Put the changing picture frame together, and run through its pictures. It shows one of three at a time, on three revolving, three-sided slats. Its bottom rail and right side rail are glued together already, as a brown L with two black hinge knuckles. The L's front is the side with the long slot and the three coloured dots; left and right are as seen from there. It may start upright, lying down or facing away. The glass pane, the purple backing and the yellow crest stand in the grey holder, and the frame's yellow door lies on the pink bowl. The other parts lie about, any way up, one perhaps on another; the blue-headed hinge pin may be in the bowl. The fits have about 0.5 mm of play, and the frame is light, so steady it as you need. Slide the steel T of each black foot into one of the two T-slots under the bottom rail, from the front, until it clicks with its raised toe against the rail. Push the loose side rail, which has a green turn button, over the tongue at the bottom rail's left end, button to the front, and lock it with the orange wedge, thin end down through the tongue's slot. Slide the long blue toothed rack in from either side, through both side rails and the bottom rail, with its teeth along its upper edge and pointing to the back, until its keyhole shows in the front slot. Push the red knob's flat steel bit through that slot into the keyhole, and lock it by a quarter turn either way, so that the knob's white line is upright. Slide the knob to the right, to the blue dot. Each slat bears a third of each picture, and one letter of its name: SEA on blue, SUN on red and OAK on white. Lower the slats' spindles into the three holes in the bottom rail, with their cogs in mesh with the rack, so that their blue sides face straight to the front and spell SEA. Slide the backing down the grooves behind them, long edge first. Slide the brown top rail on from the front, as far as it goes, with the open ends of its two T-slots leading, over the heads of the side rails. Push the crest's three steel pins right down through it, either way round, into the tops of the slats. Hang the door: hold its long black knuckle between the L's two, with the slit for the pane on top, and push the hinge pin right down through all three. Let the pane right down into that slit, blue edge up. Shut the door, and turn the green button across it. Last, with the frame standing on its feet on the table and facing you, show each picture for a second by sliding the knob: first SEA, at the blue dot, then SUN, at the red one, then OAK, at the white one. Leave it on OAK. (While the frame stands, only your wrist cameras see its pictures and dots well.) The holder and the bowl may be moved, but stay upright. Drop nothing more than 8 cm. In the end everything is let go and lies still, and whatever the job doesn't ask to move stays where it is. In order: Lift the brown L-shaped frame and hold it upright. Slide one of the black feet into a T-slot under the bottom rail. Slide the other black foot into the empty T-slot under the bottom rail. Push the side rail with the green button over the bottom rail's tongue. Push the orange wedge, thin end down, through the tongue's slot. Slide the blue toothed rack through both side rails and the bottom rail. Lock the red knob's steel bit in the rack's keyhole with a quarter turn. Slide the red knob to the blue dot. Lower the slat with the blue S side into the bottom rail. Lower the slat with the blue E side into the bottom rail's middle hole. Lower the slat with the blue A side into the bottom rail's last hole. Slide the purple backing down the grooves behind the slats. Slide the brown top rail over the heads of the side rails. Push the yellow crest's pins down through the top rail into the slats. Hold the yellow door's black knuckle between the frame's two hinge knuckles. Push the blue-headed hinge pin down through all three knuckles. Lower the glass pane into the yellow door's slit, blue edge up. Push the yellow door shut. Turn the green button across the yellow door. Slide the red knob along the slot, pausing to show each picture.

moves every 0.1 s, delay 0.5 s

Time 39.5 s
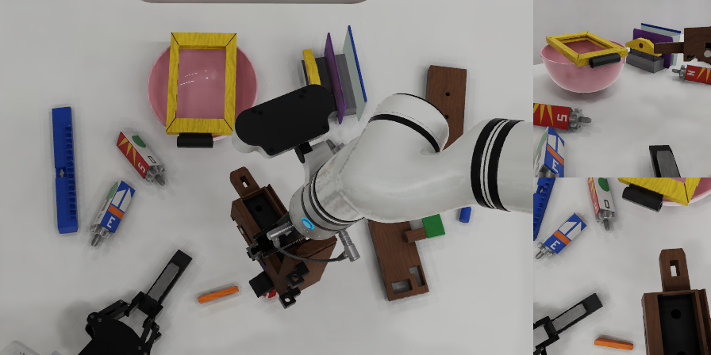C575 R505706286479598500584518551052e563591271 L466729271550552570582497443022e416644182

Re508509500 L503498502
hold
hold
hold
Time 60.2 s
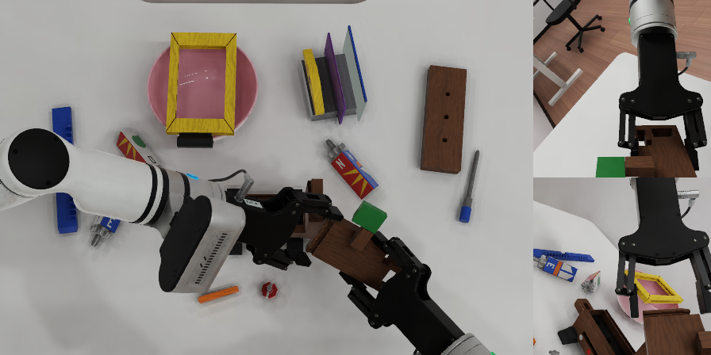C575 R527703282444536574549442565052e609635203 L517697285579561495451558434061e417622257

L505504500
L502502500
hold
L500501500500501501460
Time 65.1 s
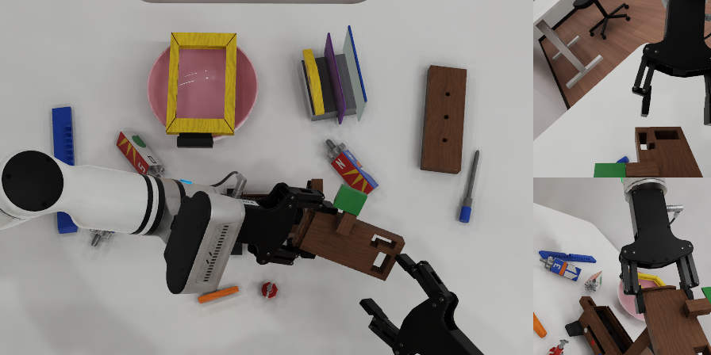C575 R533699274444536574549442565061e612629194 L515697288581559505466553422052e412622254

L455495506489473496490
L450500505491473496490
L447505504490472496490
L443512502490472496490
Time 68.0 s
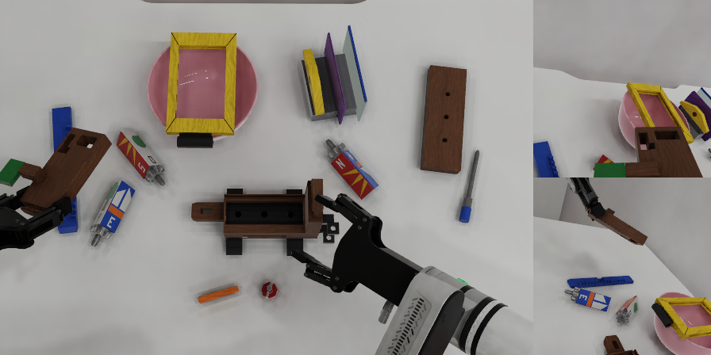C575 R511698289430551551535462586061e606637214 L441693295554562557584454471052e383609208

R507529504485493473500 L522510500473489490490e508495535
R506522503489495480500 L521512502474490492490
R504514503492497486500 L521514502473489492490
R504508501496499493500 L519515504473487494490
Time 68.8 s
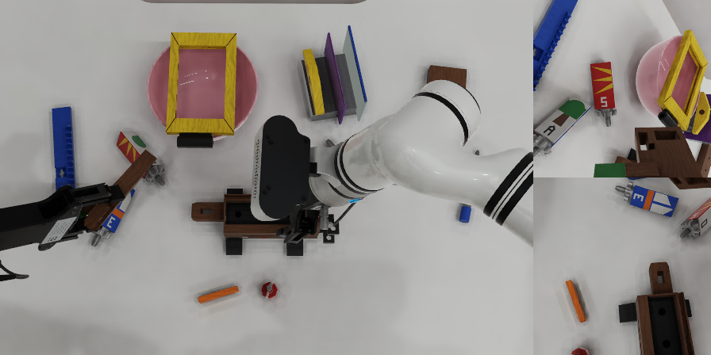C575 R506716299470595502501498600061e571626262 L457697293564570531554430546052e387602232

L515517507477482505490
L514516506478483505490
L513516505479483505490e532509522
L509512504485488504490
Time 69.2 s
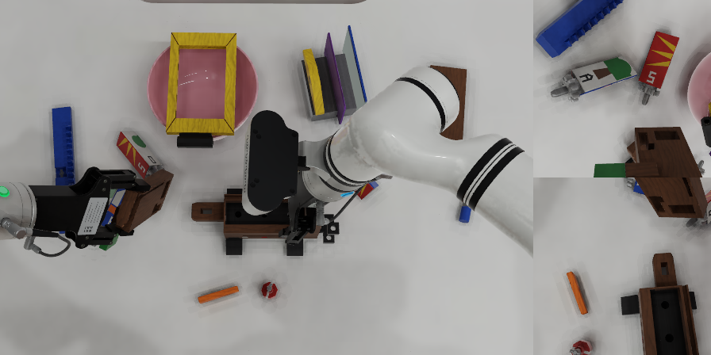C575 R507718299474596500500500600061e566625263 L464704295562577517534454582052e396601247

L508507503490493502490
L503504501495496501490
L502502499
hold
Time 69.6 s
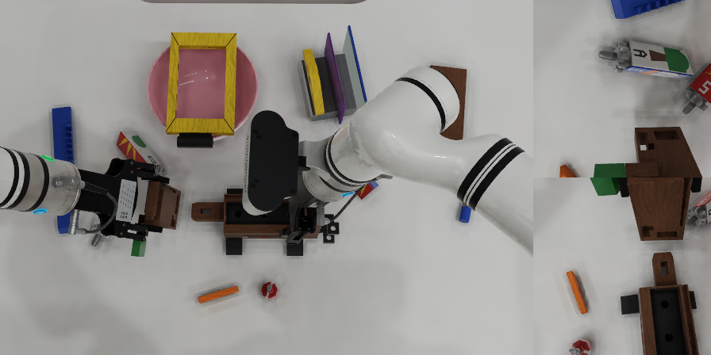C575 R507718299474597500500500600061e566625263 L469711298553584506509487599052e408601259

hold
hold
hold
R496510500
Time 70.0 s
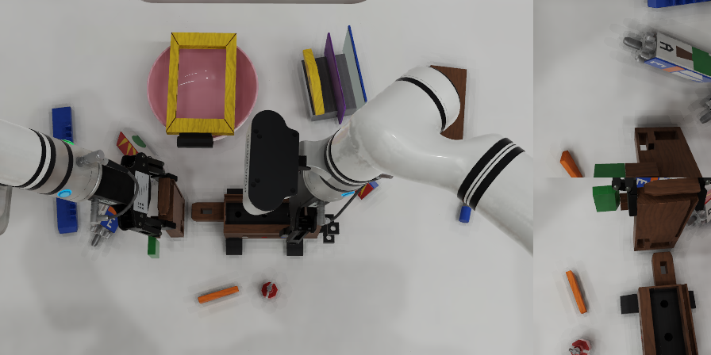C575 R507718299474597500500500600061e566625263 L471713299551586501499500600052e415603263

R494517500
R494515498
R495512499
R495512499
R495511499
R496509499
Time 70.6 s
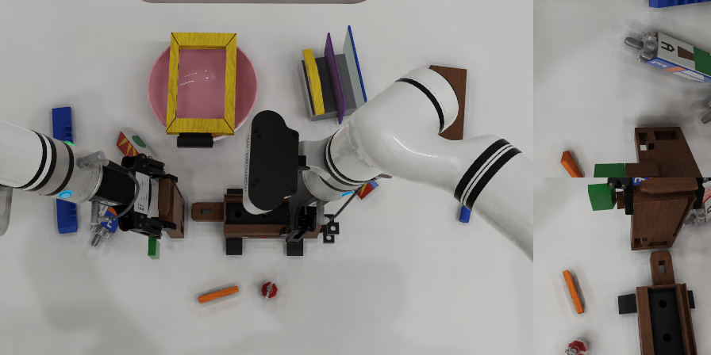C575 R506720299474596500500500600061e565626263 L472713298550586500499500600052e415603263

R496506499
R496506499
R496506499
R495507499
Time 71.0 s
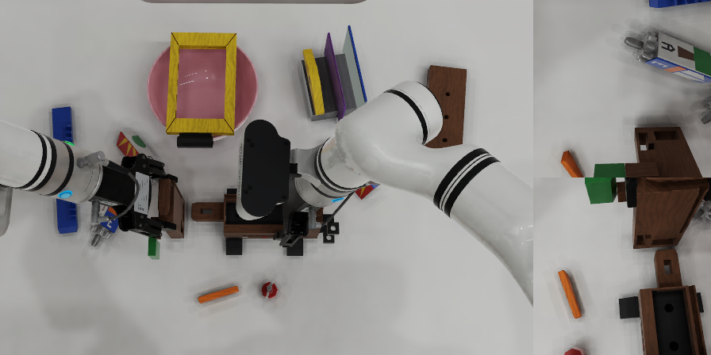C575 R505725299474597500500500600061e561628262 L472713298550586500499500600052e415603263

R496505499
R497502499
R497500499
R497500499500499500460
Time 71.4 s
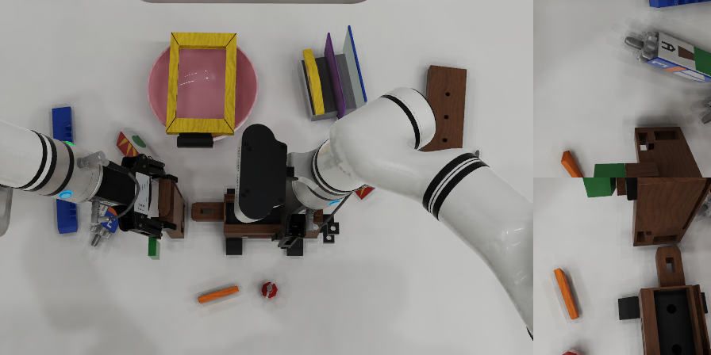C575 R504728299474597500500500600061e558629261 L472713298550586500499500600052e415604263

R497500499500499500460
R497500499500500501460
R498499499500500501460
R499499499500500500460
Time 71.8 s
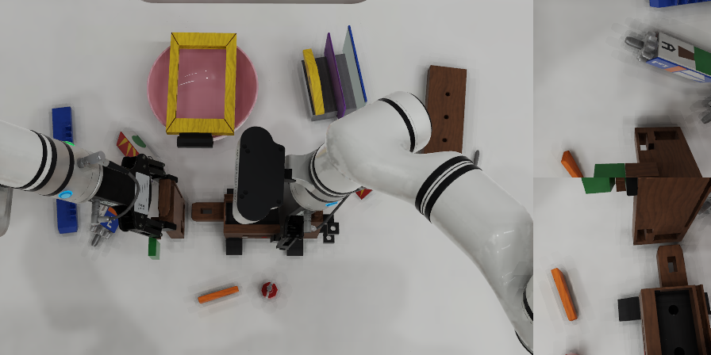C575 R504730299474597500500500600061e556629261 L472713298550586500499500600052e415604263

hold
hold
hold
hold
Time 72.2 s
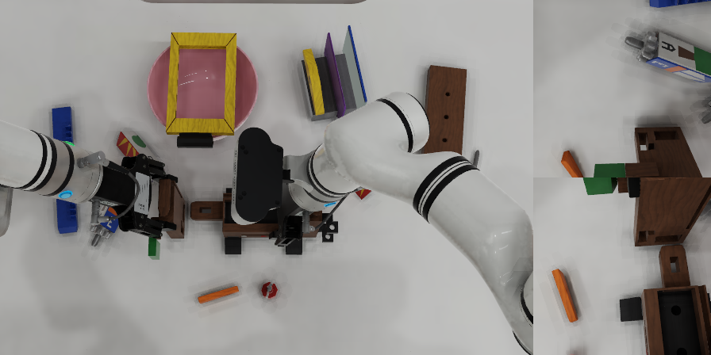C575 R503730299474597500500500600052e556629261 L472713298550586500499500600052e415604263

L503499500500501501490
L505498500
L507497501
L503498501
L502499501
hold
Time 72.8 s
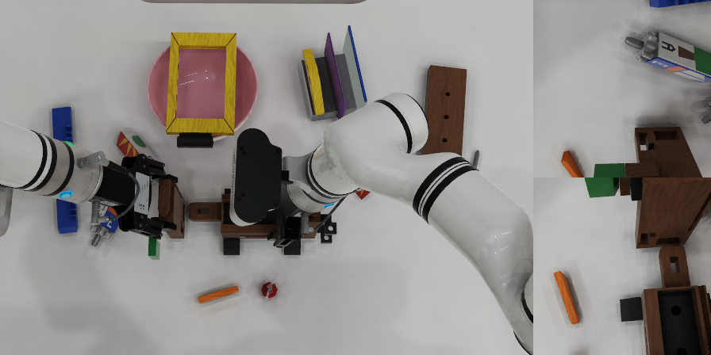C575 R503730299474597500500500600052e556629261 L472714298550587500499500600052e415603263

hold
hold
hold
hold
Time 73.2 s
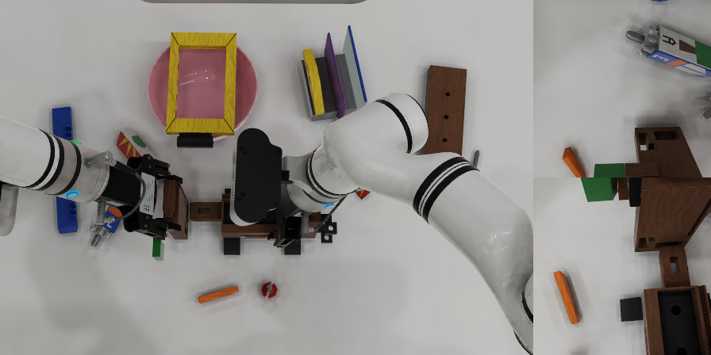C575 R503730299474597500500500600052e556629261 L473713298550587500500500600052e416603263

L500499501500500501490
L501498502
L503498501
L504499500
L505500500e497508497
L506500500e496510496
L507500499
L507500499
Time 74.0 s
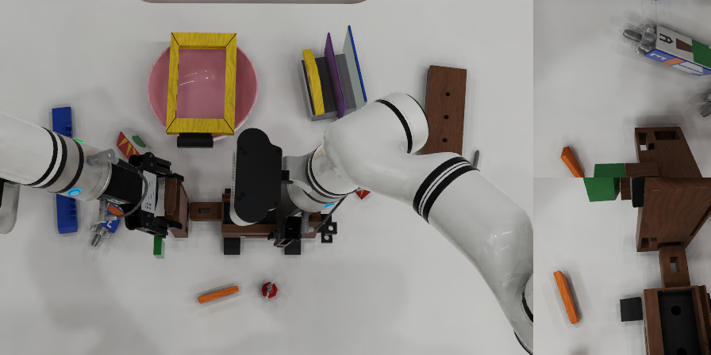C575 R503730299474597500500500600052e556629261 L474713299549587500500500600052e416603263

L506499499
L504499500
Le498503498
Le498503498
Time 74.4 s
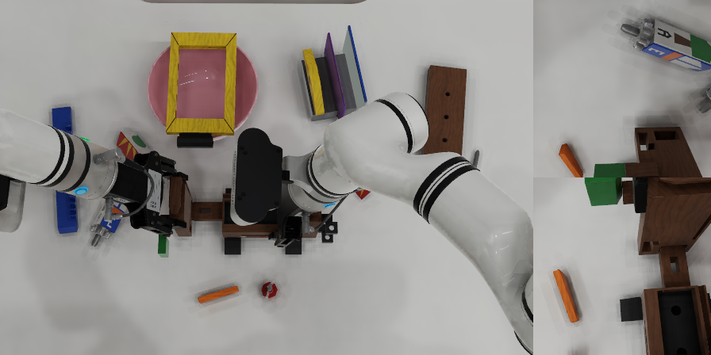C575 R504730299474597500500500600052e556629261 L475713299548588500500500600052e415604263

hold
hold
hold
hold
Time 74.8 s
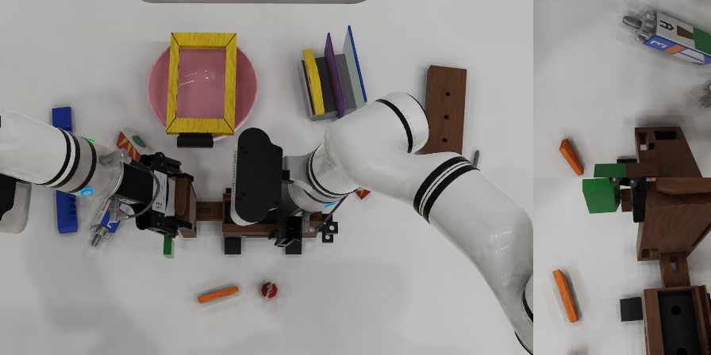C575 R503730299474597500500499600052e556629261 L476713299549587500501500600052e416605263

L504500500
L508500500
L511500500
L511500500
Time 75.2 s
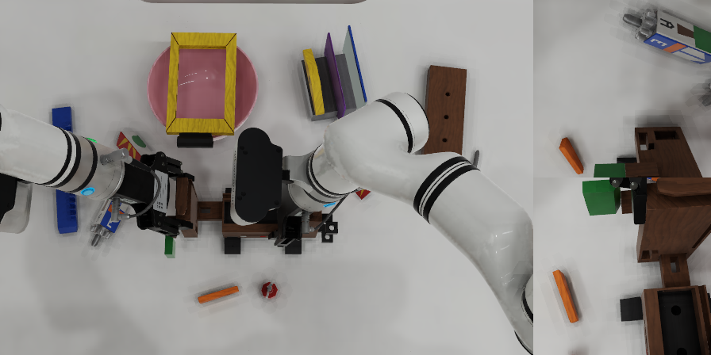C575 R503730299474597500500499600052e556629261 L477713299549587500500500600052e415606263

L511500500e500510498
L510500500e499512497
L509500500
L507500500
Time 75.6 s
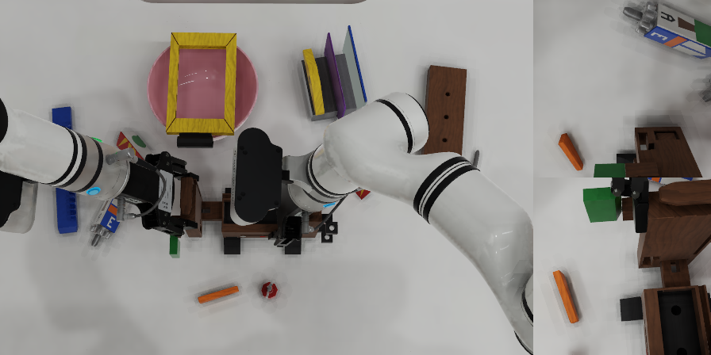C575 R503730299474597500500500600052e556629261 L479713299549587500500500600052e416606263

L507500500
L505500500
L505500500e499507498
L505500500e499508497
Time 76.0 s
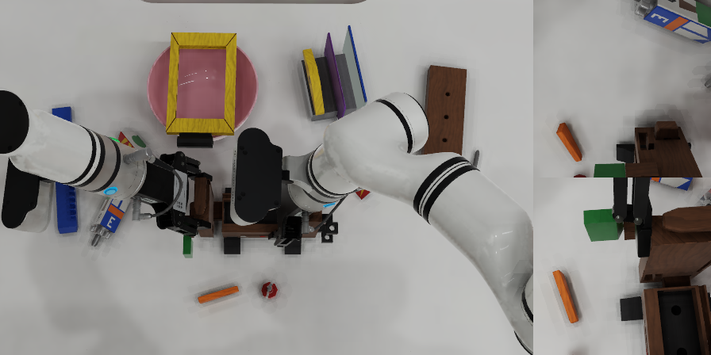C575 R503730299474597500500499600052e556629261 L483713299549587500500500600052e417608263

L504500500
L502500500
hold
hold
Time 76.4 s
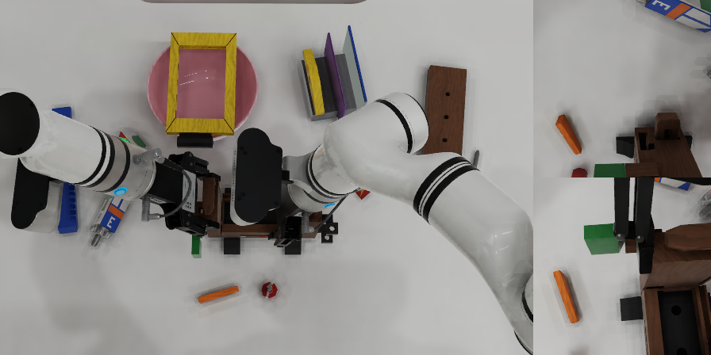C575 R503730299474597500500500600052e556629261 L485713299549587500500500600052e418609263

hold
hold
L501500500500500500514
L501500500500500500508
